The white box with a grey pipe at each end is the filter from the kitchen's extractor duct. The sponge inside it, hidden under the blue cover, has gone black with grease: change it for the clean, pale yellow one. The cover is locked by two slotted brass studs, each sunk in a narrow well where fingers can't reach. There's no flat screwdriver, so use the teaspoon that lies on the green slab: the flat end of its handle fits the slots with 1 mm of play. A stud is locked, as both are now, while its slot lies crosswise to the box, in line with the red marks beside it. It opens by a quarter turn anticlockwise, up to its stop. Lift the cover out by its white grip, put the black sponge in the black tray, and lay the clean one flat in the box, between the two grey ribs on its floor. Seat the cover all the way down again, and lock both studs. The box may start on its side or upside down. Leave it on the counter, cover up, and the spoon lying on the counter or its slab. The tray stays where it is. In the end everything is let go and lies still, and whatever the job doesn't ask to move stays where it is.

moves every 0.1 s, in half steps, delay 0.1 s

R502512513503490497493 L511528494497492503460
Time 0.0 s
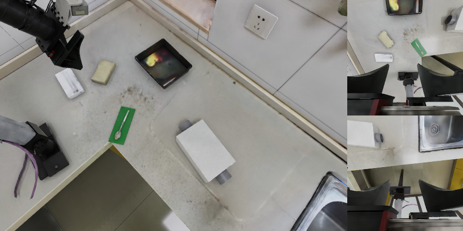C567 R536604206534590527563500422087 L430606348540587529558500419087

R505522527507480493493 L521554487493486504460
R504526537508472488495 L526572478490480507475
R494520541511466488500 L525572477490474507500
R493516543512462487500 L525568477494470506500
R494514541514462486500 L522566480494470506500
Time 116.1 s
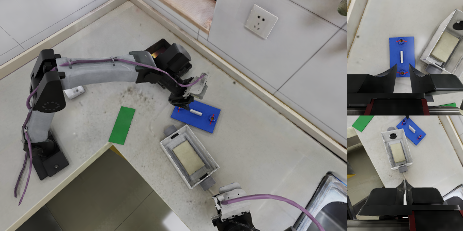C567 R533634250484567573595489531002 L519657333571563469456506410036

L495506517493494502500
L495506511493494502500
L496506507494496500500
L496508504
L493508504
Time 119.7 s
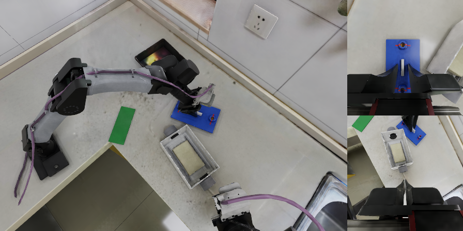C567 R533634250484567573595489531002 L527671331572562469459503409032

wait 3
L499500501500500500469
L499500501500500500469
L499500501500500500487
L499500501500500500493
L500500500500502500493
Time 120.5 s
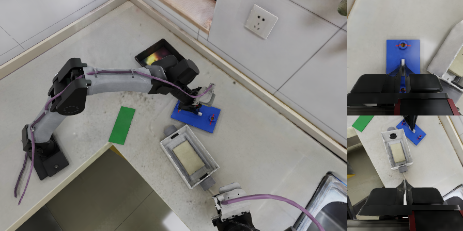C567 R533634250484567573595489531002 L527671331572562470459503409008

L500500500500502500493
L501452499503500491493
L503404500505502483493
L503360500509500476493
L504316501513500466493
L503330500512502470493
L498334490512504470493
L495352479512508473493
L483382451512516481493
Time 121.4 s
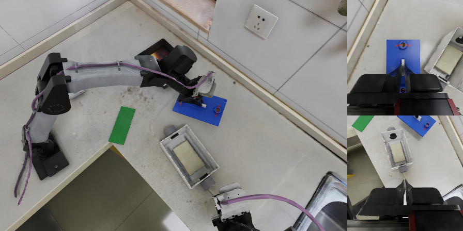C567 R533634250484567573595489531002 L528651332580554473460512409008

L477402423514526486493
L474422403515532490493
L472442393515536493493
L468452395514536494493
L466454399515536493493
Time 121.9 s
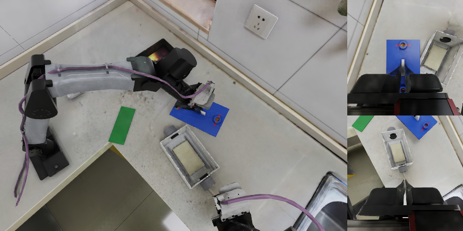C567 R533634250484567573595489531002 L525645317574557464447517417008

L473448427512528490493
L473444427511530488493
L470444422511532491493
L465448406513536493493
L474446420510530490493
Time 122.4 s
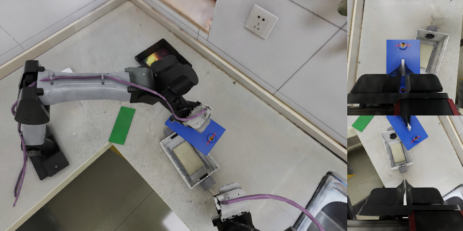C567 R533634250484567573595489531002 L520646303564563456433519428008

L475450421508530488493
L473458424508528491493
L473462430507526493493
L480480448504520496493
L485494472503514497493
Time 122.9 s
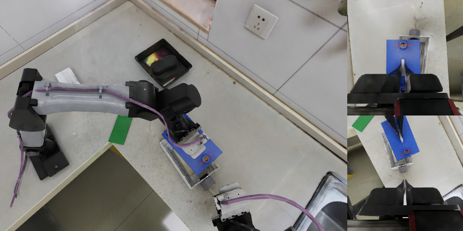C567 R533634250484567573595489531002 L517647289556566450422520440008

L488504489500508500493
L490514490500506503493
L490516490499506504493
L488522492500506506493
L490524490499506504493
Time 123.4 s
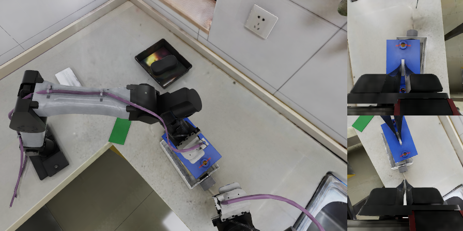C567 R533634250484567573595489531002 L517649289554567449421519441008

L491518492499506504493
L491518492499506504493
L493520490499506504493
L493516490497506503493
L494508492
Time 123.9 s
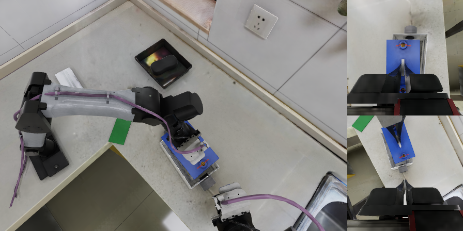C567 R533634250484567573595489531002 L517653289552569449421517442008

L493508490
L493508490
L493508490
L493508490
L493508490
L494508492
L493508493
L494508494
L494506497
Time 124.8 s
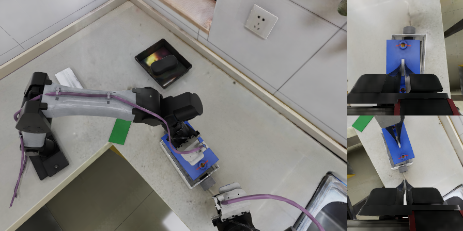C567 R533634250484567573595489531002 L516655288550568447419516443008

hold
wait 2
L500496492
L498494482501502499493
L497494475501504499493
L496494469
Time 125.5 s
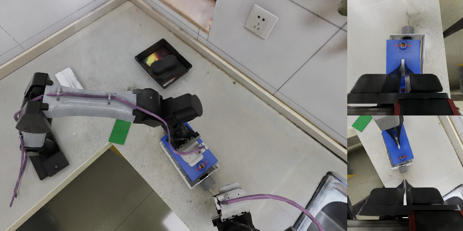C567 R533634250484567573595489531002 L516655286550568446419516444008

L495494470501504501493
L495494473501504501493
L497500483
L498506490501500501493
L498516493502500504493
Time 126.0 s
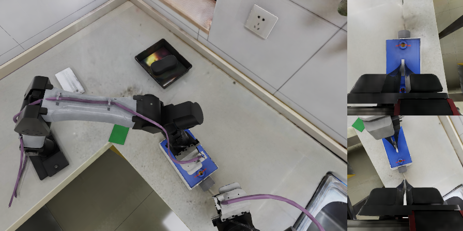C567 R533634250484567573595489531002 L515656282548568445417515447008

L500522494500500506493
L501522499497500506493
L504520504494498503493
L504524507489498506493
L503526511486498509493
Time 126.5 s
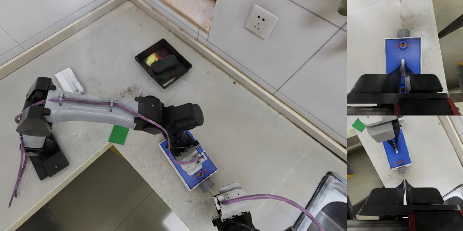C567 R533634250484567573595489531002 L516657281547567443416514447008

L500526511485498510493
L503526514485498510493
L503520514486496509493
L505514515487496507493
L506506514493496504493
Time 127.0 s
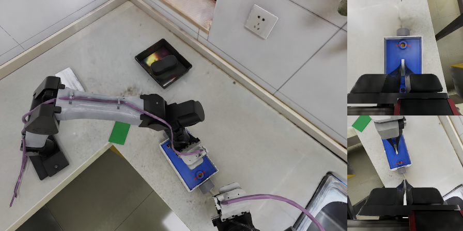C567 R533634250484567573595489531002 L515660282544563436415506447008

L506500514494496503493
L506500514
L506500514
L506500514
L506500514
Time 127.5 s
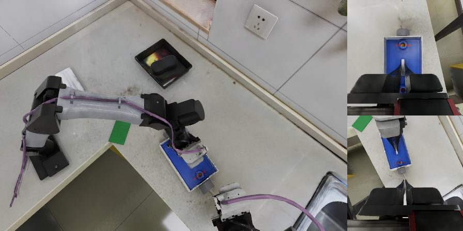C567 R533634250484567573595489531002 L515660282544562435415504447008

L506500511
L506498511
L504498510
L504498510
L503500508
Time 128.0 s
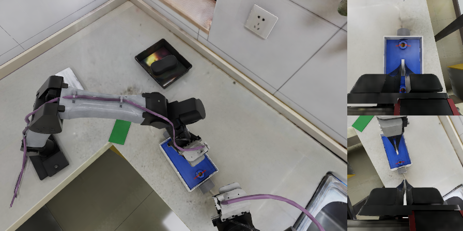C567 R533634250484567573595489531002 L516660283544562434416502446008

L503498506
hold
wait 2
L501498501503500500519
L501498501503500500519
L501498501501500499516
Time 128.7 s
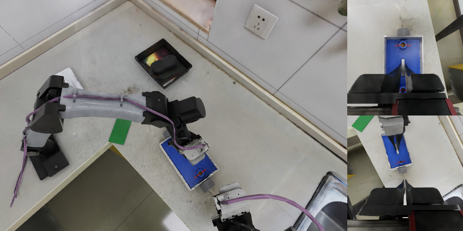C567 R533634250484567573595489531002 L516660284544562435416503445026

L498502496
L496502493
L496502493
L498482493500502497500
L500462494500502492500
L500432494501502484500
L500404494501502479500
L500396494502502477500
L478408515502500483509
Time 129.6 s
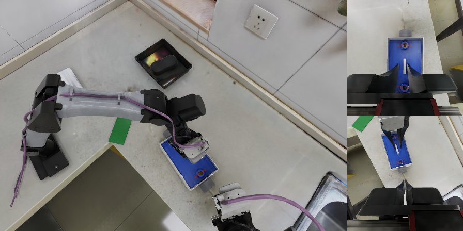C567 R533634250484567573595489531002 L517654284547560436417507445026

L454434536501498490509
L435456554503498497505
R489508520497492500499 L428464564501498499500
R478514540496484502499 L431464558501500499500
R473522557493478502499 L429462551
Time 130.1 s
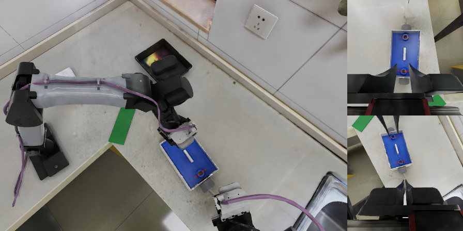C567 R533635252482567572594490532002 L507649296549562440419507441035

R469524567493474502499 L430460550500504494500
R473522566493474499499 L430462550498504496500
R475520564494474497499 L432462551500504494500
R477524561493476499499 L432464548500504494500
R480530556492478500499 L432464548500504494500
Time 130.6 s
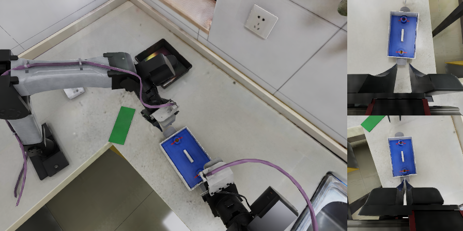C567 R526639264469570565587494549002 L493646309548565441421503439035

R482534554492478500499 L433464547501504493500
R490524537494486500499 L457468528501504490500
R495512523499492499499 L455470527501504490500
R499502510 L446470528500504494500
R500498508 L437470540
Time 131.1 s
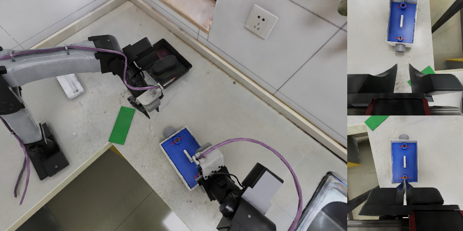C567 R524644270462571559583498556002 L482644319547567442422500437035

R500500508 L457470531500504492500
R500500508 L467470523501504490500
R499502507 L472468518501506490500
R496504504 L474466519503504489500
R497506503 L482464519504504487500
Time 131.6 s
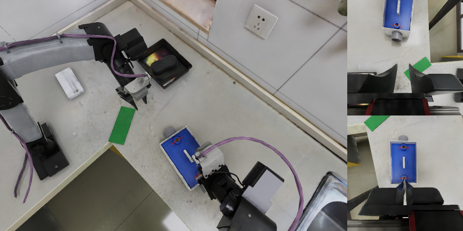C567 R524643271463571559583496556002 L473644326545568442423498437035

L488462513504504487500
L490462510504502487500
L492464512504502487500
L489466509503502489500
L490464507503502489500
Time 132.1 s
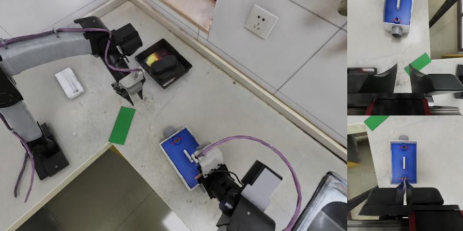C567 R524644271463572559582497556002 L470643330545568442423498437035

L492464509503502489500
L496466504503502489500
L500468500503502489500
L503470497501502490500
L501470496501502490500
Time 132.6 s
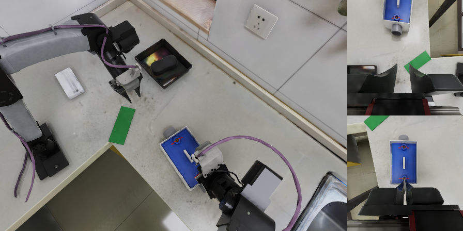C567 R524644271463572559582497556002 L469643331546568443423499437035

L503470497501502490500
L501472496501502490500
L503474497501500490500
L501478496501500493500
L501486496
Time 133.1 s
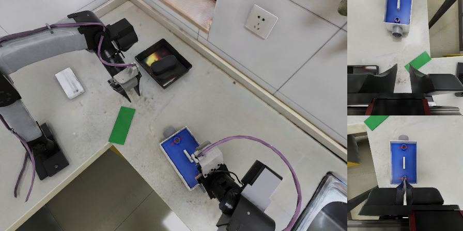C567 R524644271463572559582497556002 L469639331548567443422502437035

L501496499
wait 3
R498500496
R497500494497500500499
R497502494
hold
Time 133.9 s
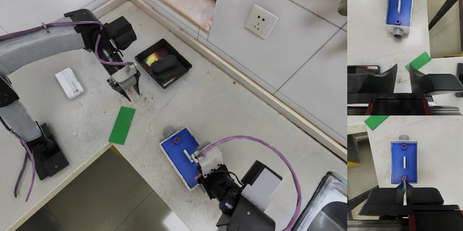C567 R524644271462572558582498556002 L469639331548566443422503437035

R501504499
R503508500499500501499
R501510499
R501514501497500503499
R500516500
R500520500494500503499
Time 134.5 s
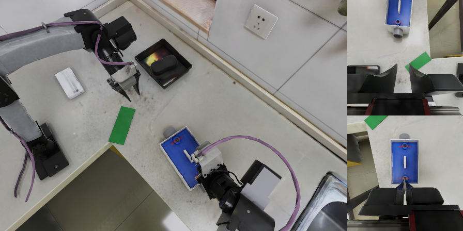C567 R524646271462572557583499556002 L469639331548566443422503437035

R501522499
R501524499494500503499
R501516499
R501516499497500503499
R501518499497500503499
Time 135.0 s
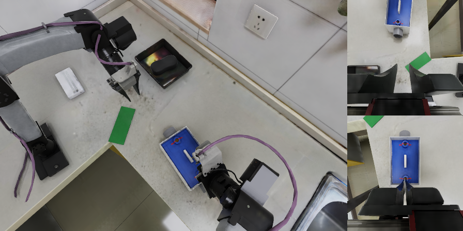C567 R524648271461573556582502557002 L469639331548566443422503437035

R500520497
R500518497
R500518497496500504499
R500518497
R500516497
